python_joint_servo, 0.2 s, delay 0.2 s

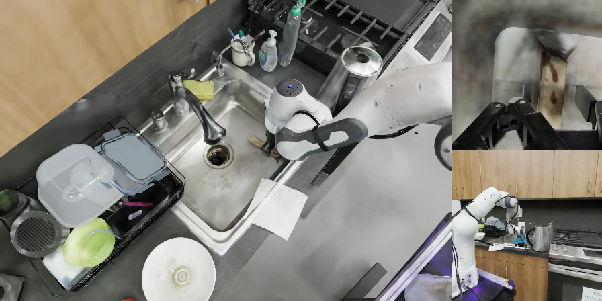R joints -17 46 16 -103 -20 146 -4, 634 -12 26, -2 0 -100, -26 97 1, 52. Camera 371 430 977, 34 -29 -89, -64 -77 1
arm.servo_j([-0.302, 0.806, 0.287, -1.802, -0.352, 2.551, -0.069])
arm.gripper.move(0.052)

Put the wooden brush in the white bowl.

arm.servo_j([-0.286, 0.848, 0.277, -1.754, -0.367, 2.565, -0.067])
arm.gripper.move(0.053)
